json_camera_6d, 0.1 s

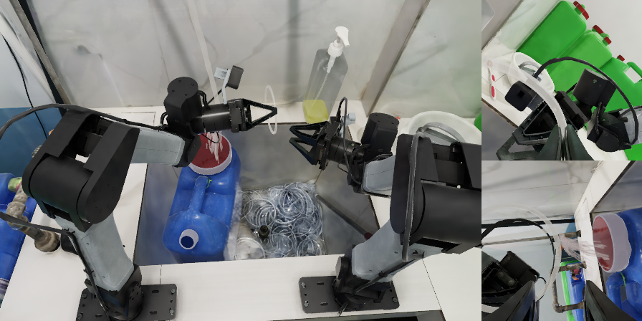R 130 -59 725, -85 -35 39, 8 66 75, 35. L 63 -105 656, 99 -13 5, 7 18 -98, 4. Camera 721, 0 -55 -83
{"right": {"position": [0.130, -0.059, 0.725], "rotation": [0.516, -0.670, 0.534, 0.075, 0.656, 0.751], "gripper": 0.035}, "left": {"position": [0.063, -0.105, 0.656], "rotation": [-0.123, -0.975, -0.183, 0.074, 0.175, -0.982], "gripper": 0.004}}

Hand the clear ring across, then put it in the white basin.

{"right": {"position": [0.129, -0.062, 0.725], "rotation": [0.519, -0.670, 0.531, 0.077, 0.655, 0.752], "gripper": 0.035}, "left": {"position": [0.063, -0.105, 0.656], "rotation": [-0.123, -0.975, -0.183, 0.074, 0.175, -0.982], "gripper": 0.000}}
